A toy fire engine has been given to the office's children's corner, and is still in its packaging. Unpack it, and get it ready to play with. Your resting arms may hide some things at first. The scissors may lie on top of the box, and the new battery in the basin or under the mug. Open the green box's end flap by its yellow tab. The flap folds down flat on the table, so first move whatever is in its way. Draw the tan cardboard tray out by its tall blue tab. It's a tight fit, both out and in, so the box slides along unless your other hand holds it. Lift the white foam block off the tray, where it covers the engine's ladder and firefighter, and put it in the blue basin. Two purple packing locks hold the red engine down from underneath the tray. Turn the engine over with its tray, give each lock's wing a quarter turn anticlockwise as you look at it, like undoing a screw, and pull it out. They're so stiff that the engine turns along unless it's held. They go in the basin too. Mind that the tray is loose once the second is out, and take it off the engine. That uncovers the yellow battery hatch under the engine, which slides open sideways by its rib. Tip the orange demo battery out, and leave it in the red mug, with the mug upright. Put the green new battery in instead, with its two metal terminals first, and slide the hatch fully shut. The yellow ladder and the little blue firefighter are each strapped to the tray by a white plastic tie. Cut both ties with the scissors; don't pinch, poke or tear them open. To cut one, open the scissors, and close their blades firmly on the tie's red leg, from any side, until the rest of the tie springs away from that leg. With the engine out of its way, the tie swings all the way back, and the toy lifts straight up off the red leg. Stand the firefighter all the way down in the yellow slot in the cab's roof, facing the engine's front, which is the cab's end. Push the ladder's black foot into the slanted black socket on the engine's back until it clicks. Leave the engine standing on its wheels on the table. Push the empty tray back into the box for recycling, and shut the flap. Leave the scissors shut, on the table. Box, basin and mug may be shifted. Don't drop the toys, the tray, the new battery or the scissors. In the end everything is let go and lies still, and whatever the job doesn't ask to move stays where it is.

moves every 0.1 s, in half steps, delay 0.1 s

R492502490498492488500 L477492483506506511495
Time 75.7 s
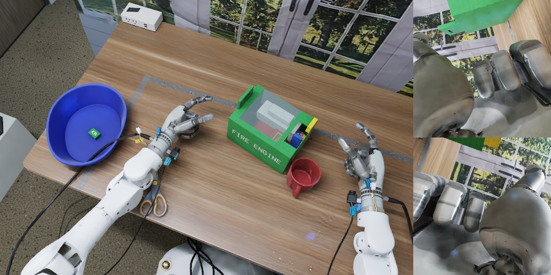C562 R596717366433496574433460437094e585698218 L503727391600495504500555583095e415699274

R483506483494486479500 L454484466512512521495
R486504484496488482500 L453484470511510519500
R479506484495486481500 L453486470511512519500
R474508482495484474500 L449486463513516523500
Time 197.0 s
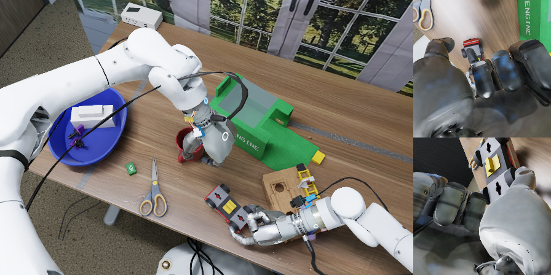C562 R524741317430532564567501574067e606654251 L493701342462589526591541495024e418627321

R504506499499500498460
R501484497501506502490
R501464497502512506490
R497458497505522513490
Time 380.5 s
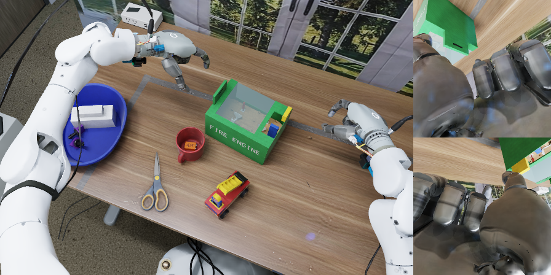C562 R581706372464588531444506417027e593688232 L489703406515598491553499585083e418656317

L498490505
L498490505
L498490505
L496490506
L498494505
L498494505
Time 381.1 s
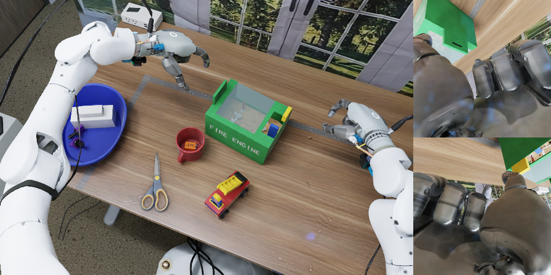C562 R581706372464588531444506417027e593688232 L489702406515598492553499585083e418656317

L498494505
L497496503
L497494503
L498494505
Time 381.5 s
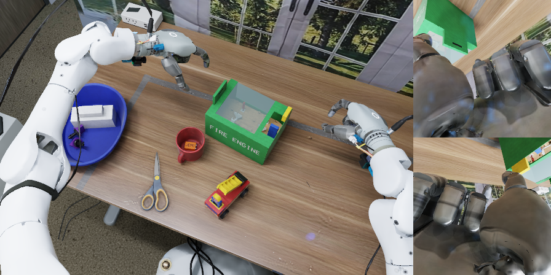C562 R581706372464588531444506417027e593688232 L489703406515598492553499585083e418656317

L498494505
L497494503
L497494503
L498494505
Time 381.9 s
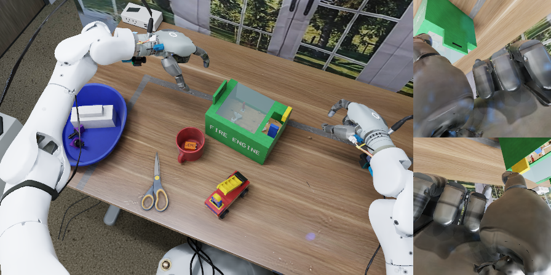C562 R581706372464588531444506417027e593688232 L489703406515598492553499585083e418656317

L498494505
L497494503
L499494503
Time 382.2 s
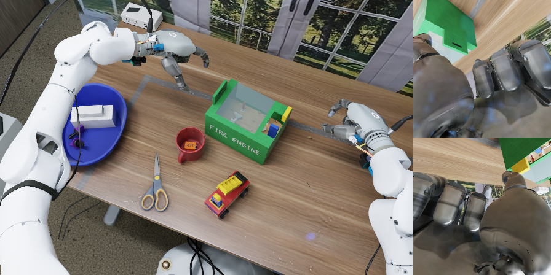C562 R581706372464588531444506417027e593688232 L489703406515598491553499585083e418656317

done
